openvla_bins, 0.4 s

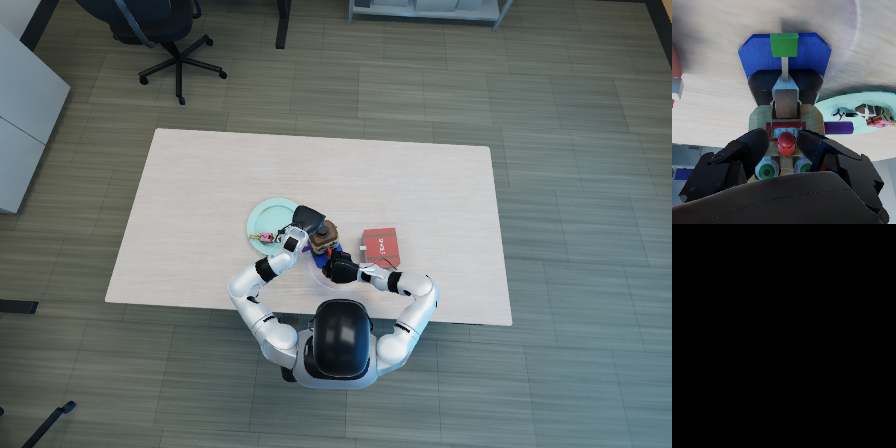R -7 121 1018, -29 -42 86, -92 35 -14, 22, tips -9 67 130, -9 95 128, -47 41 57. L -75 25 943, -4 33 94, 61 -74 29, 42, tips 5 58 124, 5 109 130, 45 46 56. Camera 1132, 1 -32 -95

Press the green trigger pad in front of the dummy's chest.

133 146 144 133 126 128 77 128 128 128 128 128 128 128 128 128 93 154 121 127 132 141 133 128 128 128 128 128 128 128 128 128
